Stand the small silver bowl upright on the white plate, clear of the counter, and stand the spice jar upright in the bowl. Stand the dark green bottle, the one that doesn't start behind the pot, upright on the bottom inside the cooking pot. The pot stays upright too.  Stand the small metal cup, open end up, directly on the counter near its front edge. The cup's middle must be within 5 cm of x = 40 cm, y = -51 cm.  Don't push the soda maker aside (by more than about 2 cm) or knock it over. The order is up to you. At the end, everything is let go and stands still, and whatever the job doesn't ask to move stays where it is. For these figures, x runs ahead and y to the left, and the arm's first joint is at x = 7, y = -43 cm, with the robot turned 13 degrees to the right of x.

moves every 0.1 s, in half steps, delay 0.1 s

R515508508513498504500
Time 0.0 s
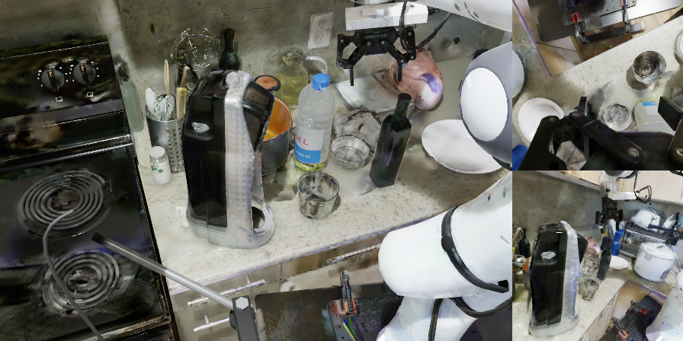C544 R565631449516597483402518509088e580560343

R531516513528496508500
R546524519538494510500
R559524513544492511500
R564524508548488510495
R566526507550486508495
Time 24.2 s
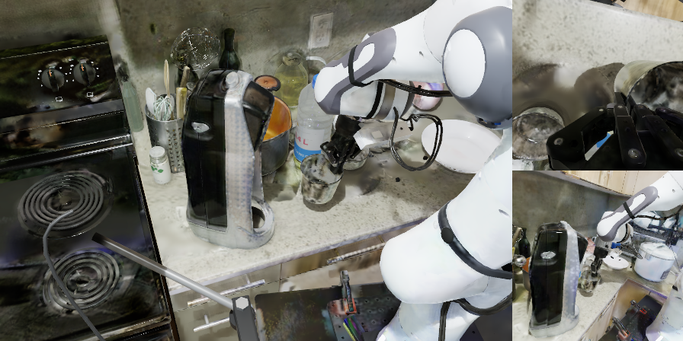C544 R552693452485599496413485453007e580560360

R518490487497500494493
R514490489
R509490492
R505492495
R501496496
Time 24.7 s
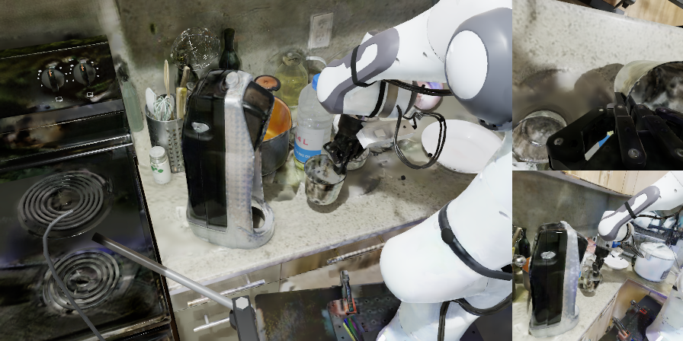C544 R554692451487599494413486454007e581560358

R499500496
R497504496
R498504498
hold
hold
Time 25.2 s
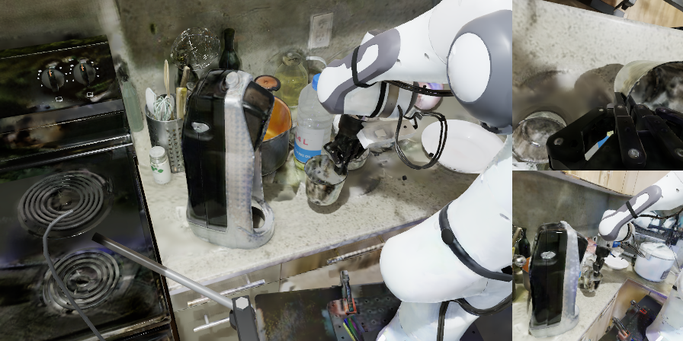C544 R554692450487599494413486453007e581560357

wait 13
R528502497500496500493
R558502492500490500493
R571502490500488500493
R589502485500486500493
R594500482498486500493
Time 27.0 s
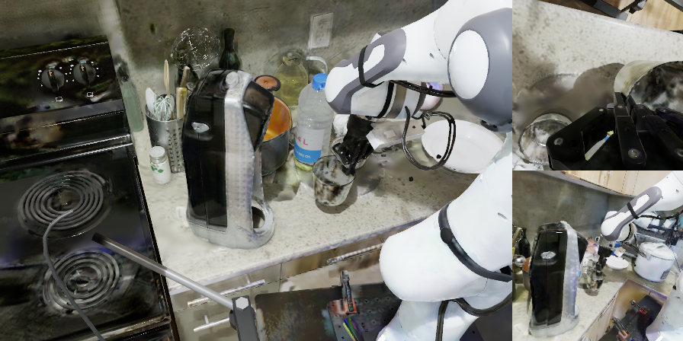C544 R562693450488599494414487451007e582560358

R580498481498486500493
R567506479498488502493
R557516478498488502493
R541528479498490500493
R528536485500492500493
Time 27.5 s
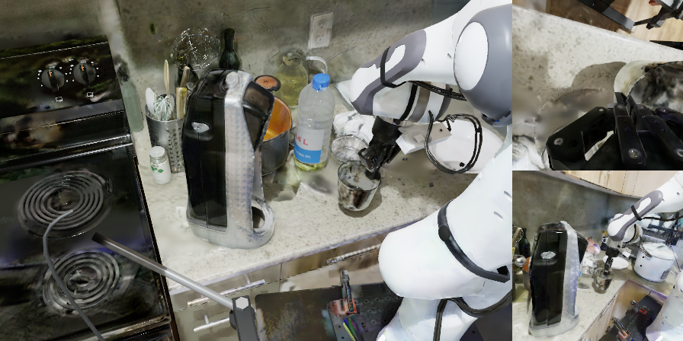C544 R575696448488599493417486447007e583560358

R517540491500494500493
R513540496
R510534498
R508528501
R504526501
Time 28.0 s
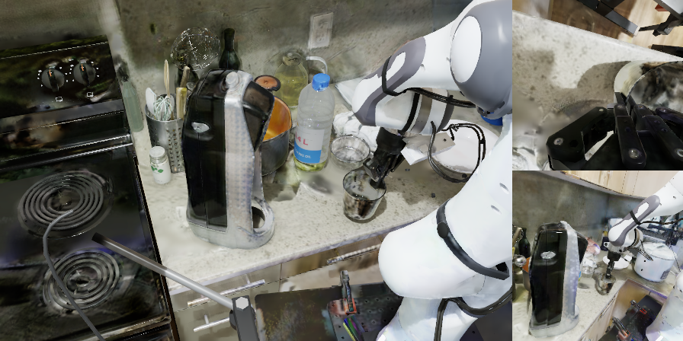C544 R577702447489599493417487446007e583560361

R502524502
R502524500
R500524500
R500518500
R500512500
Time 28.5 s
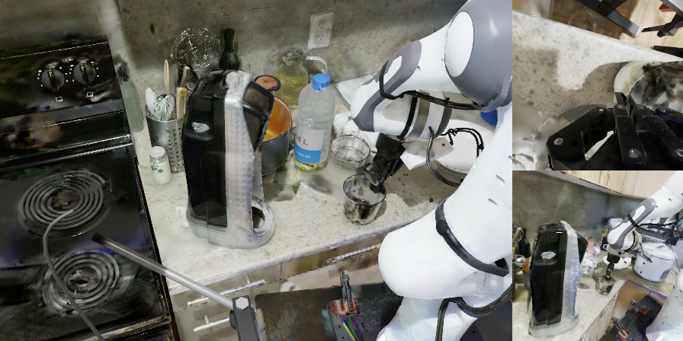C544 R578705447489599493417487445007e583560365

R498508500
R498504500
hold
hold
hold
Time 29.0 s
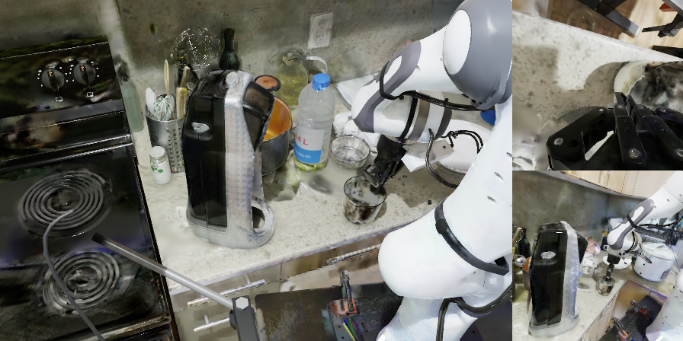C544 R578706447488599493418486445007e583561366

hold
hold
hold
hold
hold
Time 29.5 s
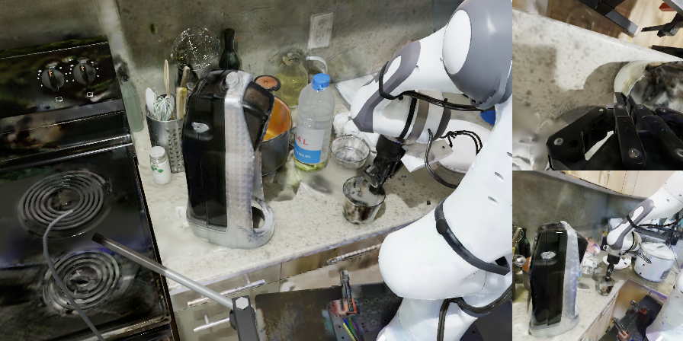C544 R578706447488599493418486444007e583561366

R500500500500500500533
R500500500500500500533
R500500500500500500532
R500500500500500500522
R500500500500500500513
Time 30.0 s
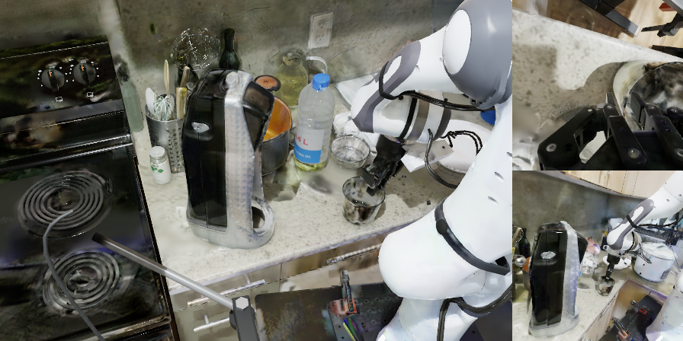C544 R578706447488599493418486444036e583561366

hold
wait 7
R502474502
R507448503
R509424507
R513404504502502502500
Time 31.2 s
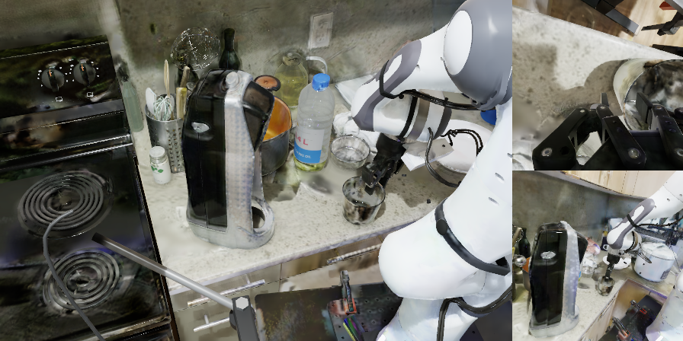C544 R577703448487599494418486444040e584560363

R520416511512508508500
R527436514521514515500
R528468522528518520500
R527494530532520521500
R524520545529522517500
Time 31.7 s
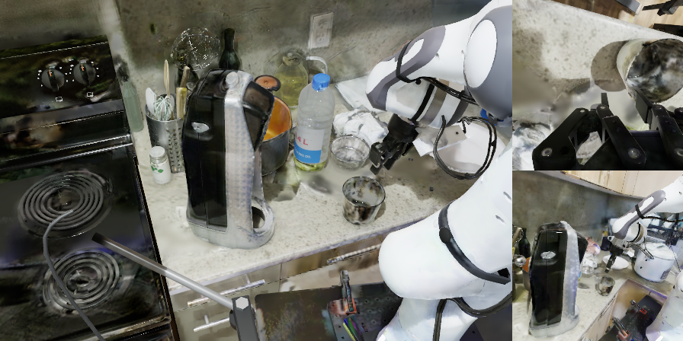C544 R581693455478597509415485449040e586560357

R517536556525522514500
R512544561518518509500
R512552571507518503500
R514554583498520498500
R514552597493522497500
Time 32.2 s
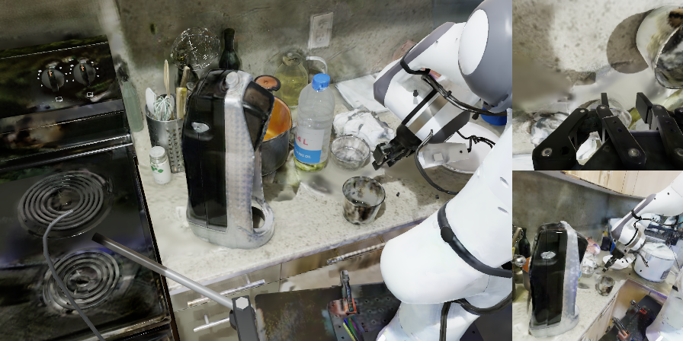C544 R583699464473593524410484461040e585561366

R513546603485528494500
R511540602481532495500
R506530582483528495500
R501516569479528497500
R499504557477530498500
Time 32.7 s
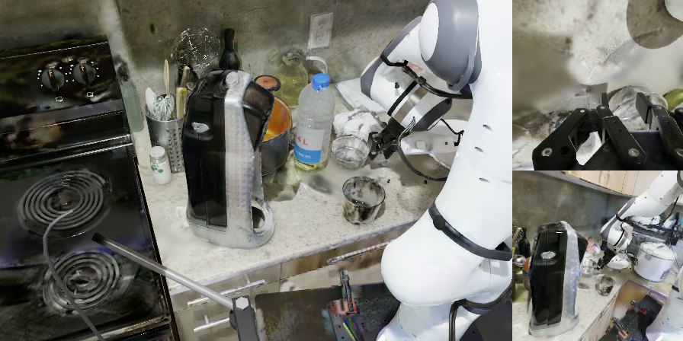C544 R585705479479595521404484478040e580565381

R499496545480526499500
R498492537480526501500
R499490529480526501500
R498490525480524501500
R499492520482522501500
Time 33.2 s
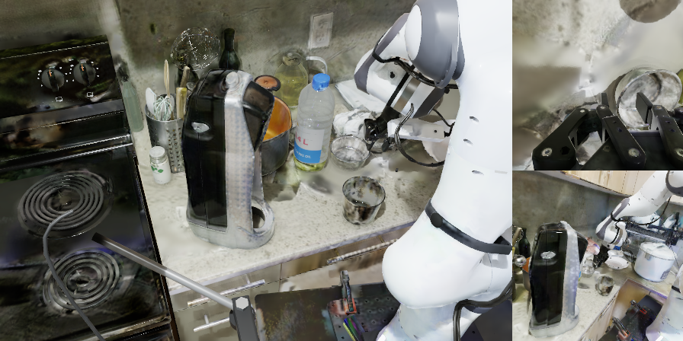C544 R585703486482597516402482496040e578567387

R497498519482520501500
R497506517482520501500
R495510517482520499500
R496510515484516499500
R498508511488510498500
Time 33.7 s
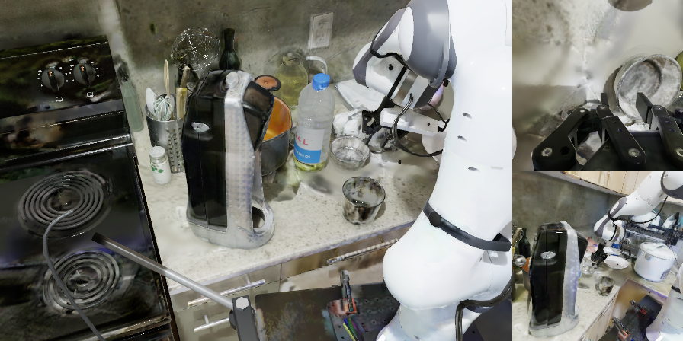C544 R584703489482598511402481509040e577568389

R501506504489506498500
R502502500492504499500
R502500498492502499500
R502498498492502499500
R502498500494502499500
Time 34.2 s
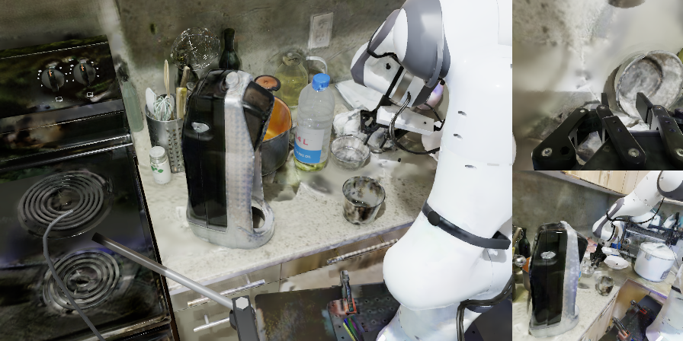C544 R584704489482598509402481512040e576569391

hold
hold
hold
hold
hold
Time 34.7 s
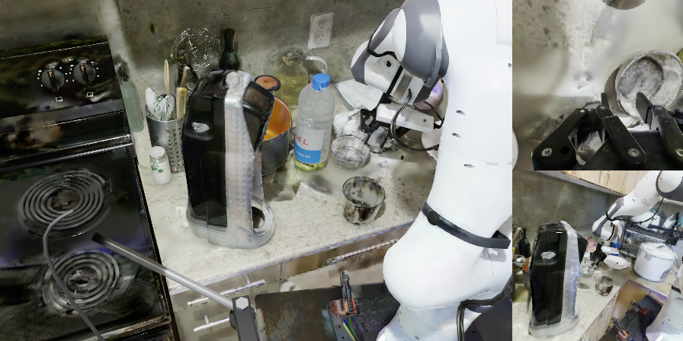C544 R584704489483598507403482513040e576570392

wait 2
R500516498
R497532496
R495546497
R490556502
R489554508
R492548512506498501500
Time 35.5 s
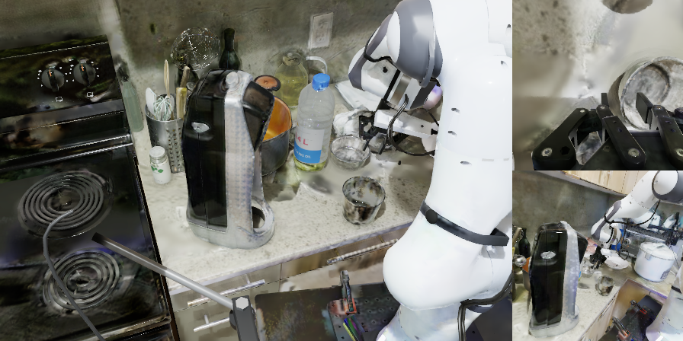C544 R583711488483598505402483514040e575572395

R496536513506498501500
R498526514506498501500
R500516514507498503460
R502508512507498503460
R502504512509498503463
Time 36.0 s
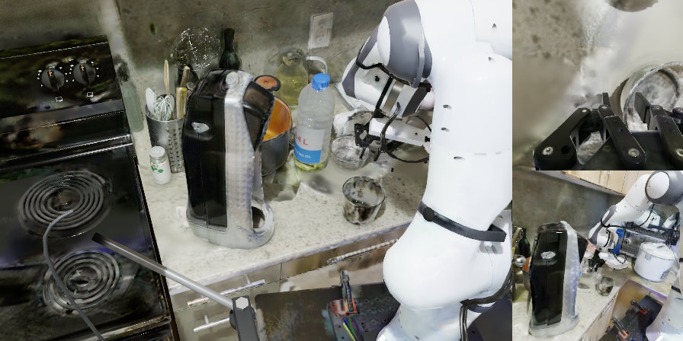C544 R582715488484599504402483513027e573574398

R502502510509498503473
R502502510507498503483
R501502508507500503493
R503504504
R502504502
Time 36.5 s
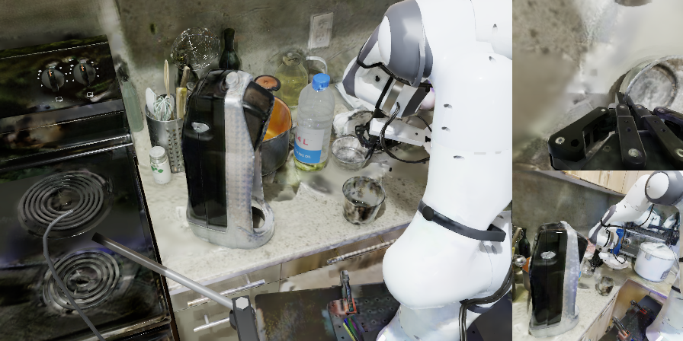C544 R582715489482598506402482512003e574574399

R502504498
R501504496
R499504496
R501504494
R501504494
R501492494
R503478493
R515452495
R526424496
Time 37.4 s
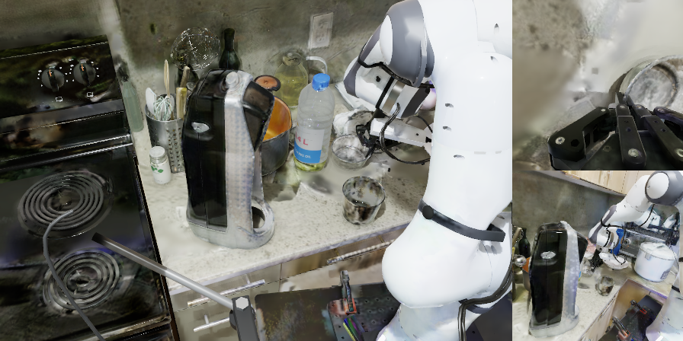C544 R582715490482598508402482512003e575574398

R538396496
R539378493
R526400488
R512430486494502503497
R501460484494502503497
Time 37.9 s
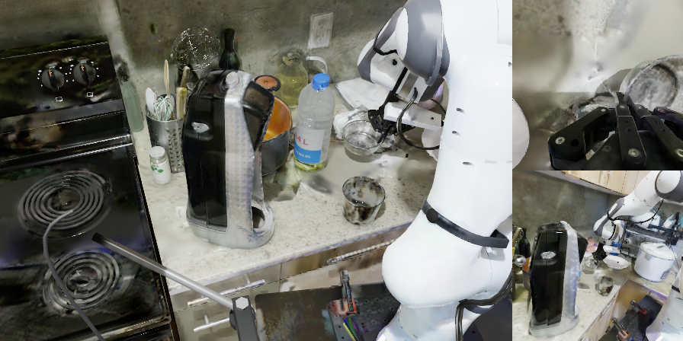C544 R589701492483598510402482511003e578570392

R497478482492502501497
R497486482492502501497
R497486484492502501497
R498484488
R499482494
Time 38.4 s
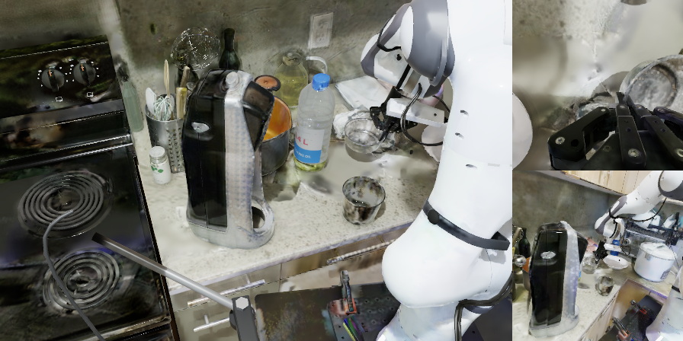C544 R589700490483598507402482512003e579569390

R498486498
R498492500
hold
R498504500
R498504500
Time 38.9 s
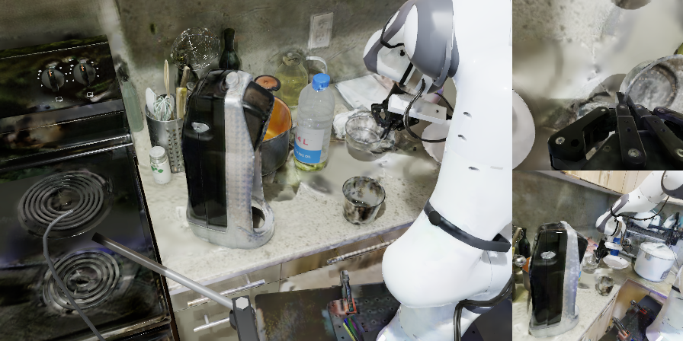C544 R589698490482598507403481512003e579568389

R500504502
R502504502
R502504502
R502504502
R502504502
R500504502
R500504502
R500504502
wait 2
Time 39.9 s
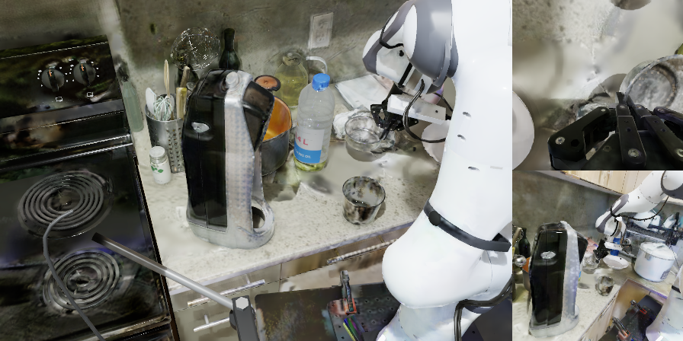C544 R589698490482598507403481512003e579568389

hold
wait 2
R529494503502492500497
R560488504502486500497
R569486503502484500497
R586488504500480500497
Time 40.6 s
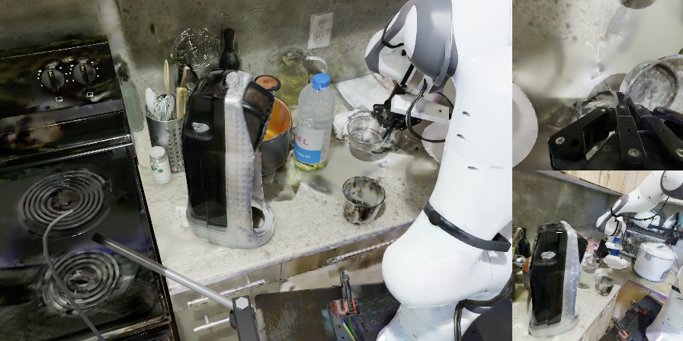C544 R594697490483598507402482508003e580568389

R592490505498476500497
R596492506498472500497
R574496508498478502497
R575502510498478502497
R577504514498476502497
